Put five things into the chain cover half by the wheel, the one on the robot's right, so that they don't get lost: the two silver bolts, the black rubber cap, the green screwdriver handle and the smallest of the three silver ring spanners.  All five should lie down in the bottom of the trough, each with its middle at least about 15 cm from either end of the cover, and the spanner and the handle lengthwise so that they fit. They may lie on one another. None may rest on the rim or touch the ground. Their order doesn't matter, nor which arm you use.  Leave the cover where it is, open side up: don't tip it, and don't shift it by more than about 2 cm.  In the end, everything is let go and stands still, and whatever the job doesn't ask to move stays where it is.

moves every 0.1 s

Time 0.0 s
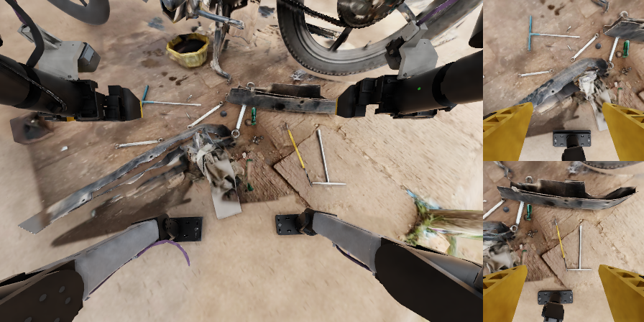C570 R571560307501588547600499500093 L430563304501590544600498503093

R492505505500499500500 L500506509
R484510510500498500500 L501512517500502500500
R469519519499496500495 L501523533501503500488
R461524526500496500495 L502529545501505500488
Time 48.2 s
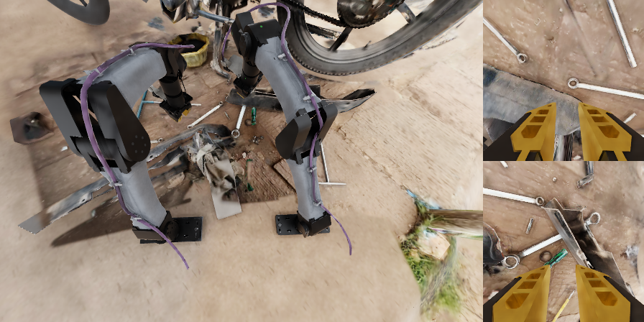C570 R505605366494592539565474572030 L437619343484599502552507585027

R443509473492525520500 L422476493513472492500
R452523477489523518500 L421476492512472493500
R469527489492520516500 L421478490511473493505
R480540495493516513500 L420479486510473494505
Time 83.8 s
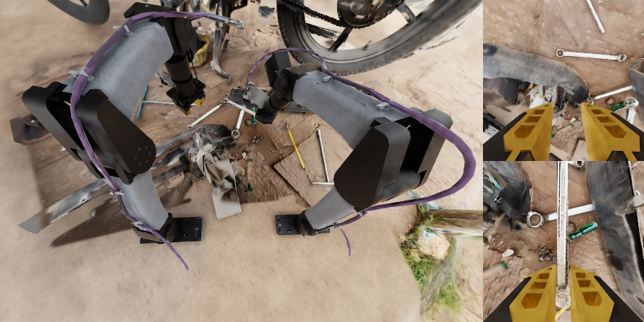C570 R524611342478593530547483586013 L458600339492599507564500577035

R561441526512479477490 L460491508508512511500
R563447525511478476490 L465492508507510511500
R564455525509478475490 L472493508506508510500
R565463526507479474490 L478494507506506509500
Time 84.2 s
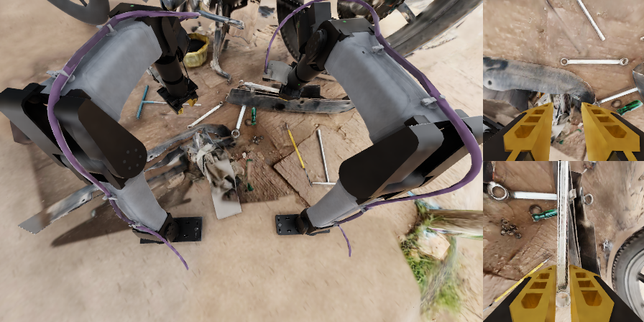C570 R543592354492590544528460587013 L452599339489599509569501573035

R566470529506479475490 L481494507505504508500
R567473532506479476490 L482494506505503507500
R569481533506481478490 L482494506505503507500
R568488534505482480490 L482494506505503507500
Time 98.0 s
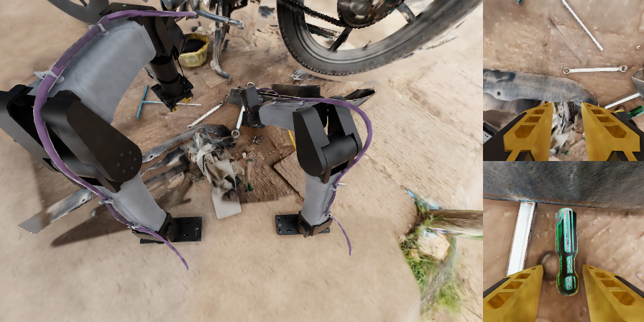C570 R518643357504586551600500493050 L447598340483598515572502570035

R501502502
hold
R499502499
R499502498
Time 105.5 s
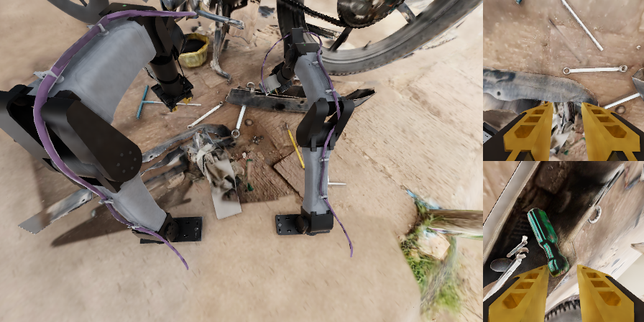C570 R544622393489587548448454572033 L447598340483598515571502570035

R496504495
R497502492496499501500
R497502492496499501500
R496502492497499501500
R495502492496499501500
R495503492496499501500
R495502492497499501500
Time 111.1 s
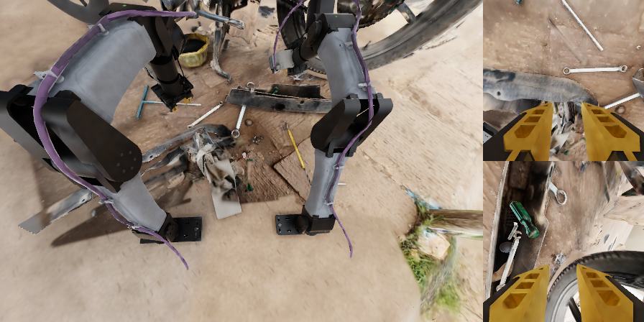C570 R550596390487578560473438574033 L447598340483598515571502570035

R499504499
R499505500
R499505500
R499504500
R499504500
R499505500
R499507500
R500508499
R499508499
R492515500497507502490
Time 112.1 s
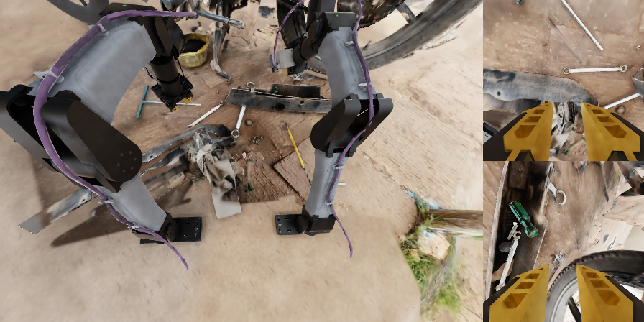C570 R550595390486578561473438574031 L447598340483598515571502570035

R485523500495514503490
R480530501494520503484
R474533502494522502489
R474540503493523502488
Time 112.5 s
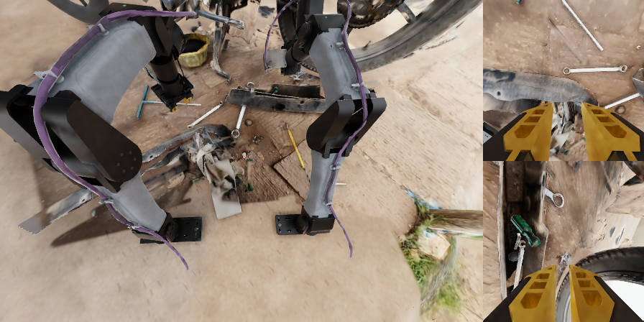C570 R544597390492579560488439578010 L447598340483598515571502570035

R479547504492525502493
R488555504491521500493
R495559501489516498500
R499558499489511497500
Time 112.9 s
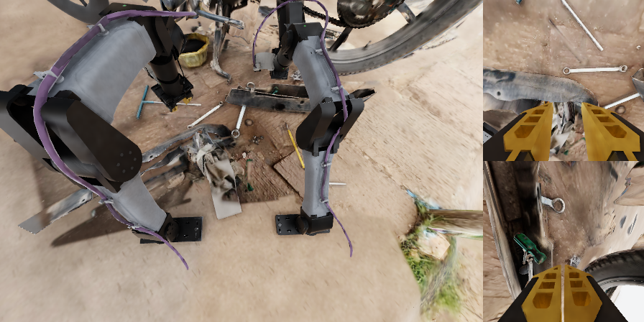C570 R538604391498582558504443582000 L447598340483598515571502570035

R500555499489507496500
R500554498490504495500
R499554498490502495500
R503552496489502496500
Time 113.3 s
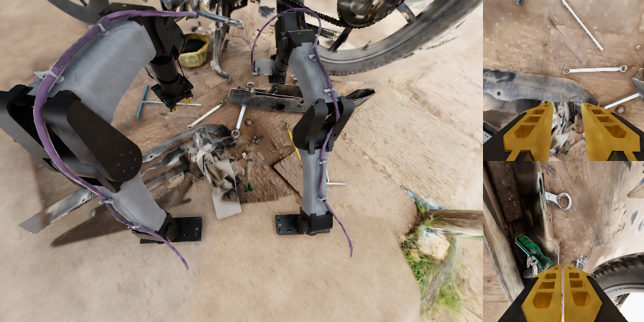C570 R539611391501584554507446584000 L447598340483598515571502570035

R506552495489503496500
R511548494489503497500
R514542493489503498500
R517541492489504498500
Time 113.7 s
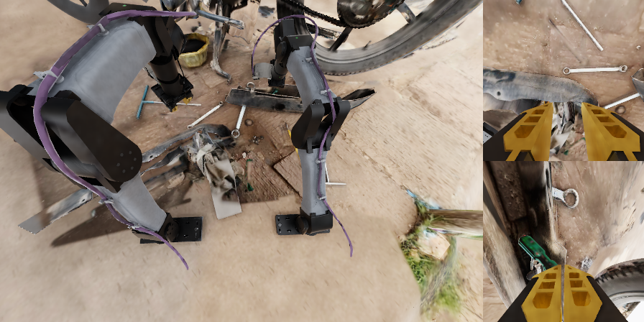C570 R541615391502586550508450586000 L447598340483598515571502570035

R520543492489504499500
R518543491488504500500
R516544490488503500500
R509541490489502500500
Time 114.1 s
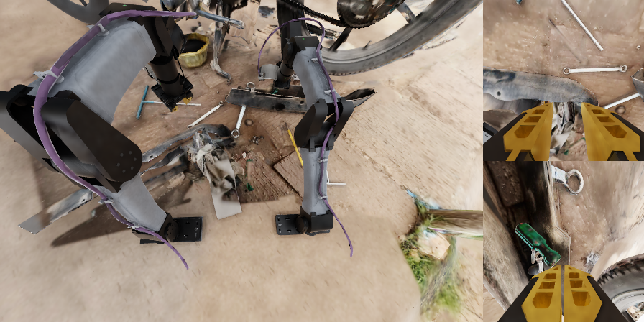C570 R547617390503588547512453587000 L447598340483598515571502570035

R507540491489502500500
R507541490489501500500
R508542490489501500500
R507539491490501499500
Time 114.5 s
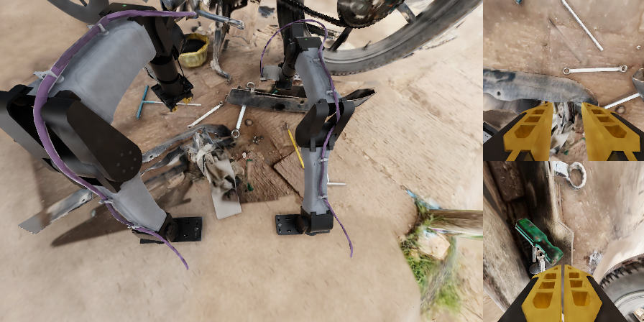C570 R549619389503589545514455588000 L447598340483598515571502570035

R507539490490501499500
R506539490490500499500
R507540489489500499500
R508536491490500499500
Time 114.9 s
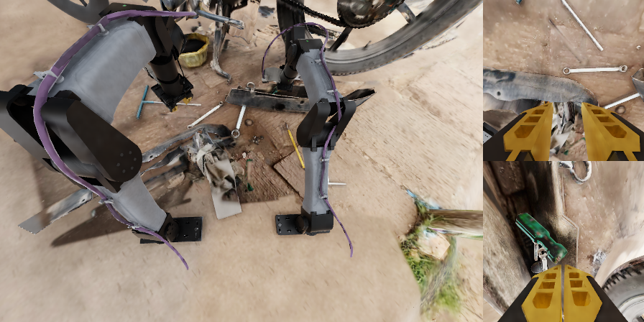C570 R551621388503590543515457589000 L447598340483598515571502570035

R506535492491500499500
R502534493492500499500
R500534493492499499500
R499534493492499499500
R499534493492499499500
R499534493492499499500
R499534493492499499500
R499534493492499499500
R500534493492499499500
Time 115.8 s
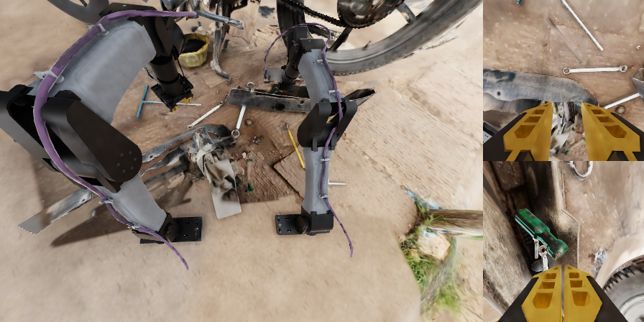C570 R552621388503591542516458589000 L447598340483598515571502570035

R500534493492499499500
R500532493492499498500
R500530494493499498500
R500528494493499499500
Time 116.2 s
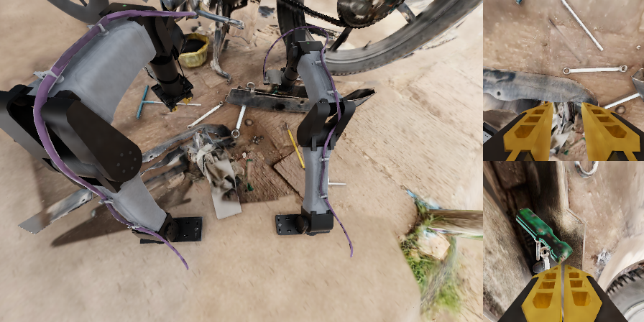C570 R552623388502591541516460590000 L447598340483598515571502570035

R500525494494499499500
R500523495494499499500
R500523495494499499500
R500523495495499499500
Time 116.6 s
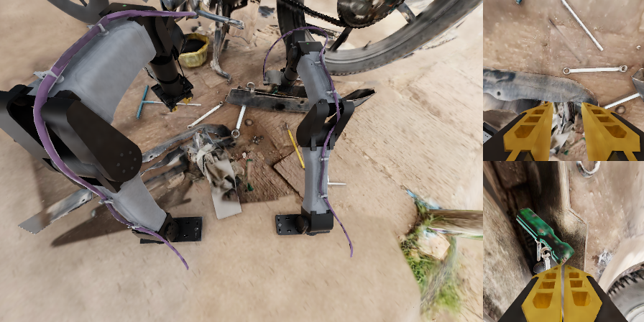C570 R552624388502592540516460590000 L447598340483598515571502570035

R500522495495499499500
R500521495495499499500
R500513499
R500513499
R500513499
R500513499
R500513499
R500513499
R500513499
R500513499
R500513499
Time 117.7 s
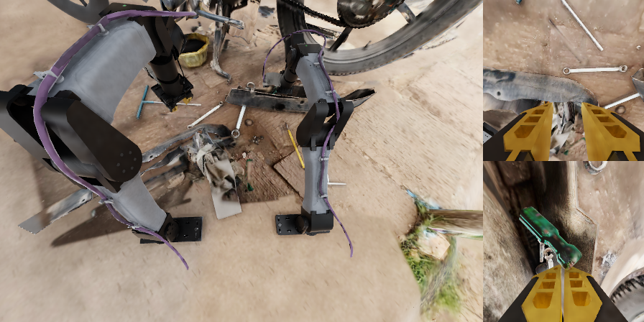C570 R552626387503593538516462591000 L447598340483598515571502570035

R500513499
R500514498497499499500
R500514498497499499500
R500514498497499499500
R500514498497499499500
R500499499500499498500
R500485500503498498500
R500470501506498497500
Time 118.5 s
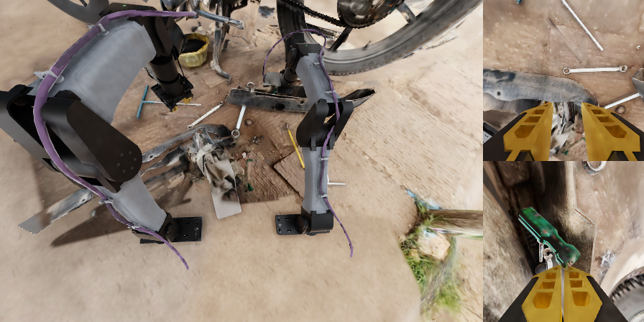C570 R552626387503592538516462591000 L447598340483598515571502570035

R500456502509498497500
R500457503509498497500
R501464503507498497500
R501478502505498497500
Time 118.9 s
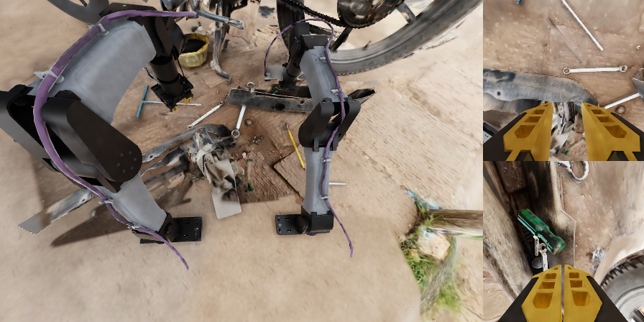C570 R552617388502590544516456589000 L447598340483598515571502570035

R502488501503498496500
R501494499501498496500
R501491500502499496500
R501490500502499497500
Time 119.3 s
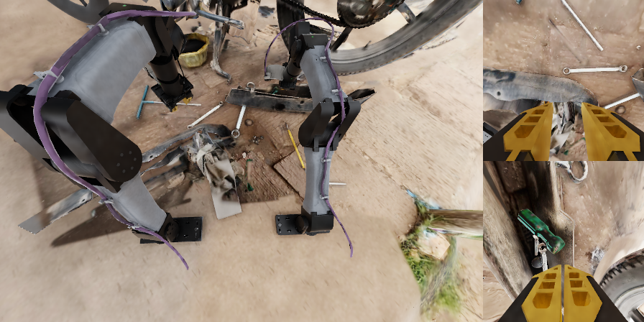C570 R552617388502590543515457589000 L447598340483598515571502570035

R502490500502499497500
R502490500502499497500
R501490500502499497500
R501490500502499497500
R501490500502499497500
R501490500502499497500
R501490500502499497500
R488490503504499497500
R475490505506499497500
R462492507508499498500
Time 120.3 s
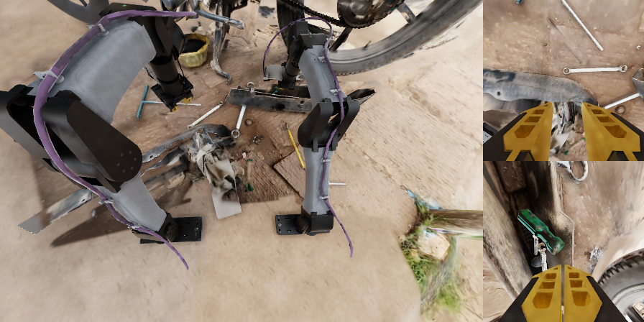C570 R550617388504590544513456589000 L447598340483598515571502570035

R455495508509499499500
R466495509508501500500
R482500510506503501500
R494507509503505501500
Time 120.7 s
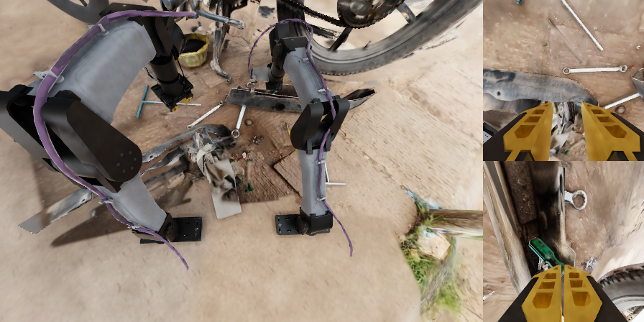C570 R538617388503588547508453588000 L447598340483598515571502570035

R500513509501505501500
R500518508500504501500
R501528505497504501500
R501534502495503500500
